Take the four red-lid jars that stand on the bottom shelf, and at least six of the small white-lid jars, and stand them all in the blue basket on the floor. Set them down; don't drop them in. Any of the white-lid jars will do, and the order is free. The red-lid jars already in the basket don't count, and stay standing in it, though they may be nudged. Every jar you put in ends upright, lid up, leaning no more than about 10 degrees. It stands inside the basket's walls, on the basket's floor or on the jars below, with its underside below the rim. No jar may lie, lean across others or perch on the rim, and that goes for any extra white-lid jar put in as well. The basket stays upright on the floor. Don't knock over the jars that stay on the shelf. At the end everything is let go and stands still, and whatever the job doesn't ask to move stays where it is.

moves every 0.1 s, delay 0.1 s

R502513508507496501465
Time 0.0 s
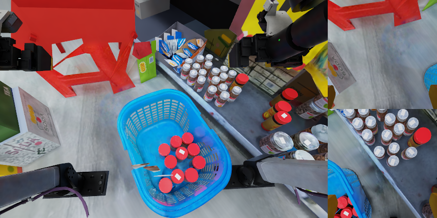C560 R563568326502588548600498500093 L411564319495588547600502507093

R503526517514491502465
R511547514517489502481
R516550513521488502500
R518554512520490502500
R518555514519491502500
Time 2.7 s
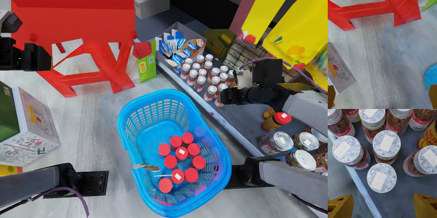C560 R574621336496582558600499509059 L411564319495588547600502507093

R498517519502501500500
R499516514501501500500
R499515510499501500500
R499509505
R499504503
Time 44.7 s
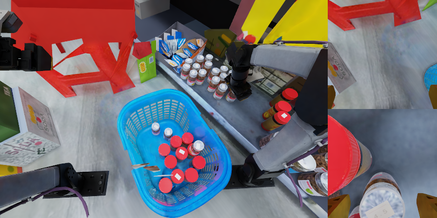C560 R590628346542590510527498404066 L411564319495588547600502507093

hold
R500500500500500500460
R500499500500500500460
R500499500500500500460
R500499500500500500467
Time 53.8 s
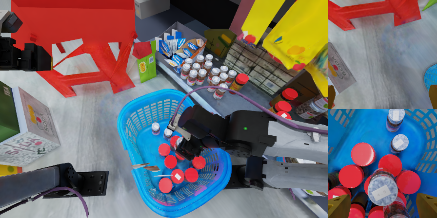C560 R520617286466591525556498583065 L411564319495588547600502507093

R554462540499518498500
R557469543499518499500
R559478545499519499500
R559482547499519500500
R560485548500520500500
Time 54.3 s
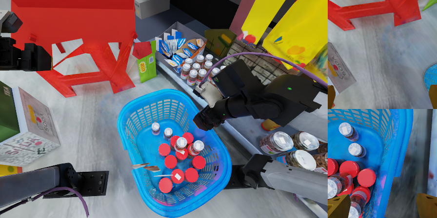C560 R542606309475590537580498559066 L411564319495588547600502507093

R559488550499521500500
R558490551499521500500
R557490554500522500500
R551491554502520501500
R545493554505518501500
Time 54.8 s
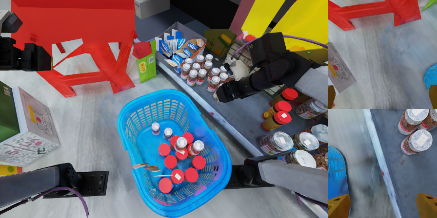C560 R568605331490591540596498528066 L411564319495588547600502507093

R528503545505512501500
R515512537505507501500
R505517523503503501500
R502519514500503501500
R502515505
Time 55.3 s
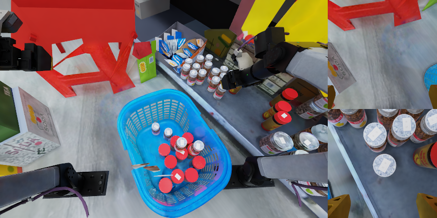C560 R574611344494590543598497520066 L411564319495588547600502507093

R502510501
R502505500
R502502499
R502503498
R503503498
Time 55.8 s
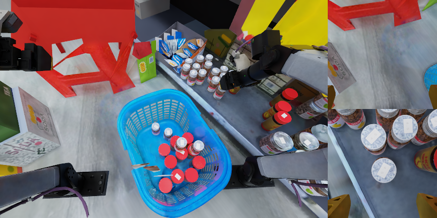C560 R574613344494590543598497520066 L411564319495588547600502507093

R502503498
R502503498
R502503498
R502502498
hold
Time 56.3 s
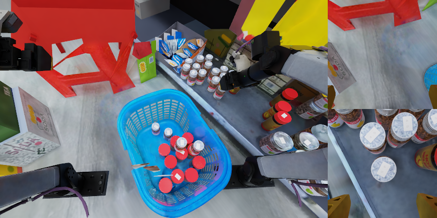C560 R574613344494591542598498518066 L411564319495588547600502507093

hold
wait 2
R499508508502499500500
R498516517504500500500
R497523519503500500500
R497524520503500500500
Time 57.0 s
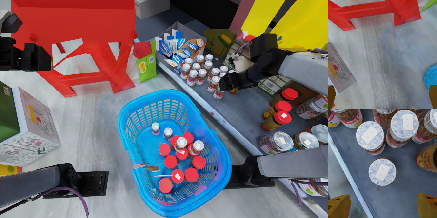C560 R574619346494591541598498517066 L411564319495588547600502507093

R496520519504499500500
R496517518504499500500
R496515513503499500500
R496514510502499500500
R496508507
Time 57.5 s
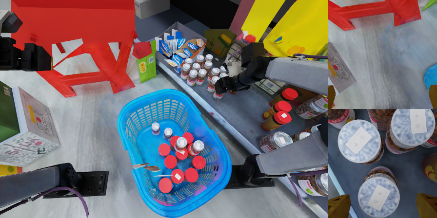C560 R574628349494591540599499517066 L411564319495588547600502507093

R497502506
R497498505
R497498504
R497498504
R497498503
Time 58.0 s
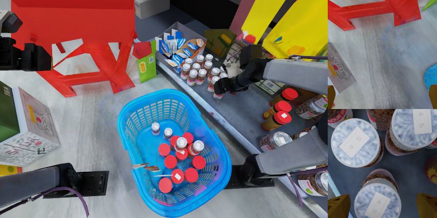C560 R574629350494591541599499517066 L411564319495588547600502507093

R497498503
R498499502
R498499501
hold
hold
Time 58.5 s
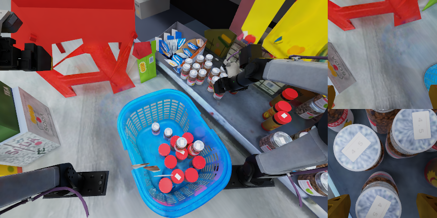C560 R574628351494591542598499517066 L411564319495588547600502507093

hold
hold
hold
R500500500500500500460
R500500500500500500460
R500499500500500500460
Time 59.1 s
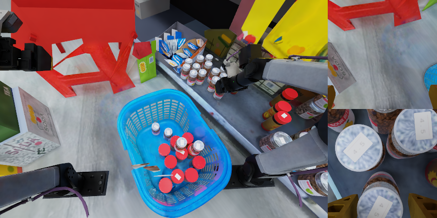C560 R574628351494591542598499517035 L411564319495588547600502507093

R500499500500500499466
R500500498499500499467
R500501497498500499467
R501494492
R502486487497500500490
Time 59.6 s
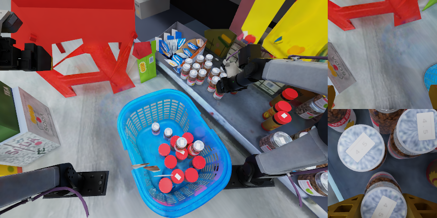C560 R573628351494591542598498518035 L411564319495588547600502507093

R502478488498501500490
R502470489500501500490
R502471495
R502474501504500500490
R502479503504500500490
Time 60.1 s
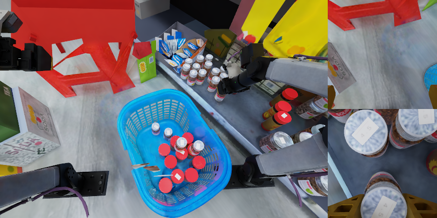C560 R573626347494592539598499518035 L411564319495588547600502507093

R502482503503500500490
R502482504503500500490
R502481504503500500490
R501483504503500500490
R501488502
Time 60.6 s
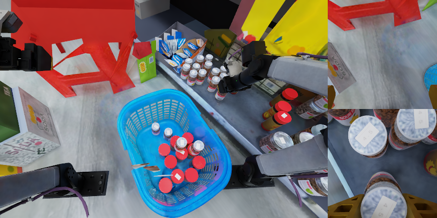C560 R573622348494591541598499518035 L411564319495588547600502507093

R501495500
hold
hold
hold
R499501502
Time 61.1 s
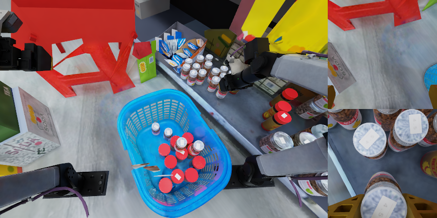C560 R573621347494591541598499518035 L411564319495588547600502507093

R499501502
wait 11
R495492490498499500490
R489482478495499499490
R475469466495496499490
R462458455496493499490
R453450452498492499490
R451449452498492498490
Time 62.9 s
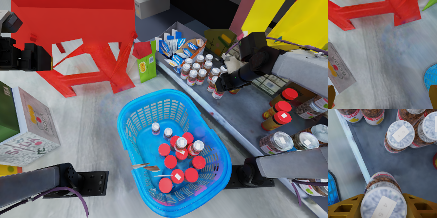C560 R560610340488591539596500529035 L411564319495588547600502507093

R449455455498493498490
R450462456497494497490
R449472458499494498490
R447479460500494499490
R446494464502494500490
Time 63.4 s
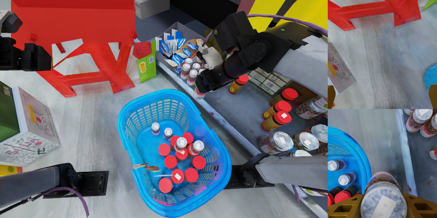C560 R532594325478590538587500549035 L411564319495588547600502507093

R446505469502494500490
R446525473503493501490
R443538478504492502490
R445552478504491502490
R446560477503491502490
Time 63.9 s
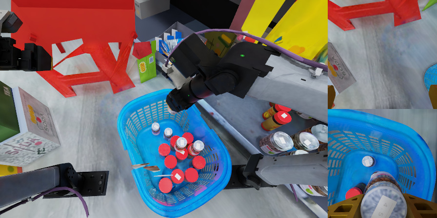C560 R507602310469589533575501566035 L411564319495588547600502507093

R451563478503491502490
R455563479504492502490
R464557482504493502490
R470552484504495502490
R477549487504496503490
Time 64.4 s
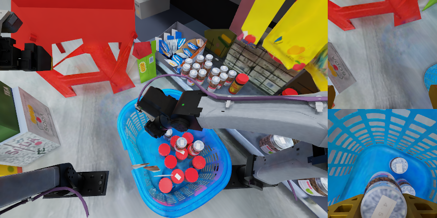C560 R490627298465590526562501579035 L411564319495588547600502507093

R481550488504497503490
R490551491503499501490
R495551493503500500490
R501545497
R505539498502502500490
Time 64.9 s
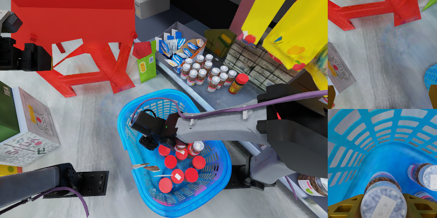C560 R485646293464590524556501583035 L411564319495588547600502507093

R509532499502503498490
R511528499501503497490
R511520499501503497490
R512515499501503497490
R511510499502503497490
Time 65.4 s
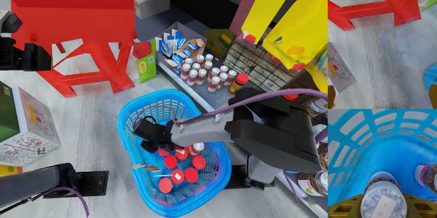C560 R485654293464590524556501583035 L411564319495588547600502507093

R511509499502503497490
R512510499501503497490
R513510498501503497490
R512509498501503497490
R508506499501502497490
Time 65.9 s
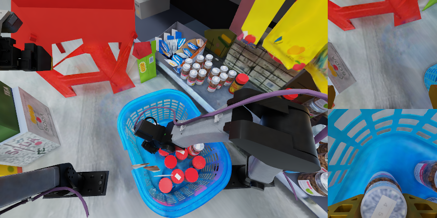C560 R487656293466591525558499582035 L411564319495588547600502507093

R502502501
hold
hold
hold
hold
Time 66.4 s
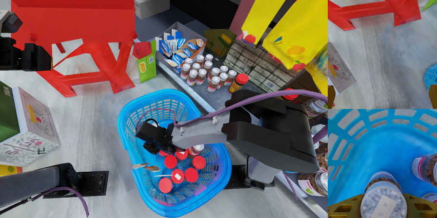C560 R488656293467591526558498581035 L411564319495588547600502507093

R499501500
R499503500
R499503500500500501521
R499502500500500501521
R502502499499500500519
R506504497499500497500
R510490496498500495500
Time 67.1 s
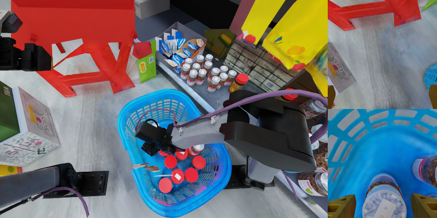C560 R488657293467591526559498581054 L411564319495588547600502507093

R513476496498500494500
R514461500498504496508
R510445507500507500508
R516434521503517503505
R529434530505526503500
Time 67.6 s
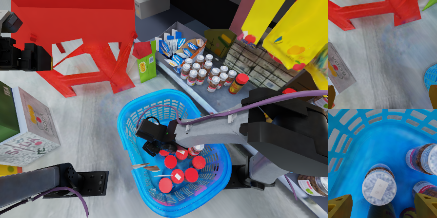C560 R490646293470591527562497578062 L411564319495588547600502507093

R545436536505534502500
R553437539506538501500
R555437538507539501500
R555437537508539502500
R556441536509539502500
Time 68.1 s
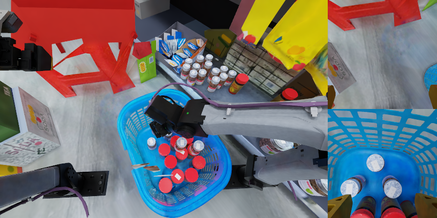C560 R505624308480586546590497544062 L411564319495588547600502507093

R557444536509538501500
R558452538510537501500
R560460539510535501500
R567471540511536501500
R571477542511537501500
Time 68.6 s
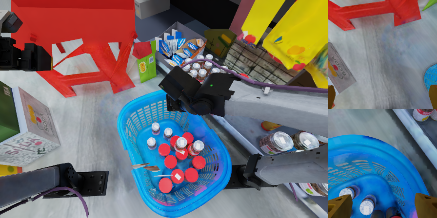C560 R523610325502580560600498499062 L411564319495588547600502507093

R573483544512537500500
R575488545512537499500
R569495545511533498500
R563502547510530497500
R546511542506519497500
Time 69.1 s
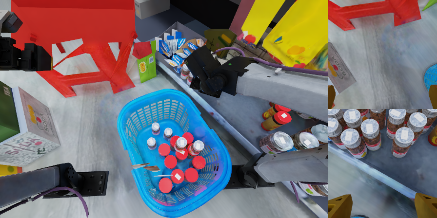C560 R551609344532573560588499453062 L411564319495588547600502507093

R533513537505511499500
R521511527504505499500
R517512518502502498500
R512509509
R509507503498499497500
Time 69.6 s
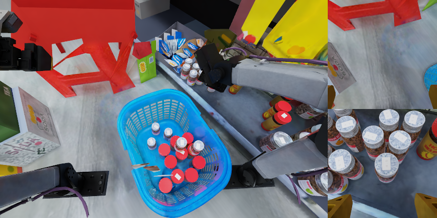C560 R560615354540570559582501443062 L411564319495588547600502507093

R507504500498499498500
R506503499498499498500
R506503498498499498500
R506504498497499498500
R505504497497500498500
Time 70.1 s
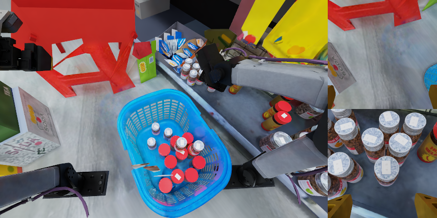C560 R561616354540570559583500444062 L411564319495588547600502507093

R503502498
R501502497
R501502497
R501502497
R501502497
R501502498
R501501498
